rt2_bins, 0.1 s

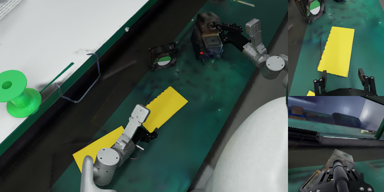R 307 -544 191, 93 -36 -2, -34 -90 29, 20. L 340 -34 107, 5 -81 -59, -100 -6 0, 70. Camera 173 215 867, 28 -40 -87, -82 -57 0

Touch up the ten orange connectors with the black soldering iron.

0 130 127 127 128 128 128 255 128 128 128 128 128 128 0
